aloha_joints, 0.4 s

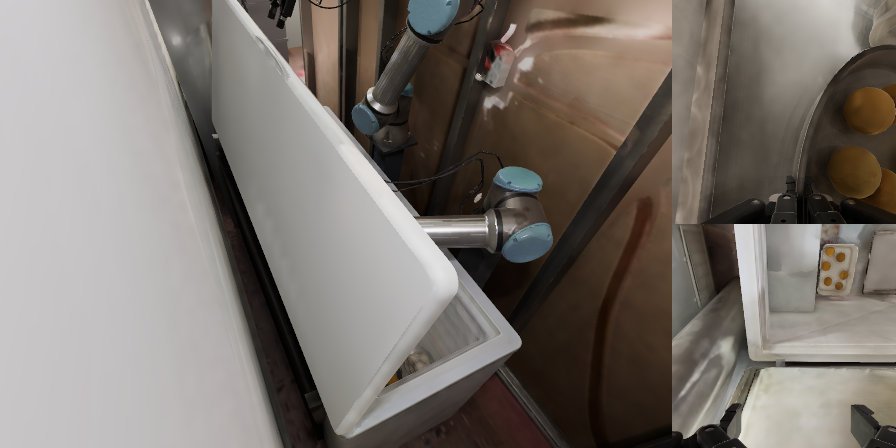R joints 23 -115 104 -92 -64 -63, 357 -537 1035, 48 -3 -88, 6 100 0, 88. L joints 58 10 79 -156 -73 -42, 464 223 50, -14 46 -88, -3 89 46, 6. Camera 769 695 1471, -31 -59 -75, -89 46 0
[1.013, 0.173, 1.374, -2.714, -1.276, -0.733, 0.07, 0.402, -2.000, 1.813, -1.603, -1.125, -1.105, 1.00]

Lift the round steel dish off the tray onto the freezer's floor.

[1.016, 0.183, 1.370, -2.717, -1.273, -0.730, 0.00, 0.402, -2.000, 1.813, -1.603, -1.125, -1.105, 1.00]
